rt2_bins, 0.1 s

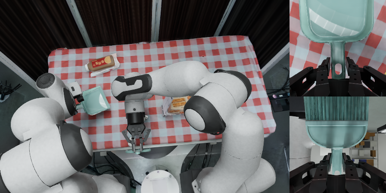R 167 86 143, -96 -1 -28, 1 -100 0, 21. L 386 390 103, 0 -1 -100, -93 -37 0, 31. Camera 7 57 1192, 36 -2 -93, -7 -100 -1

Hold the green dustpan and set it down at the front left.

0 128 128 128 128 128 128 254 128 128 128 128 128 128 255
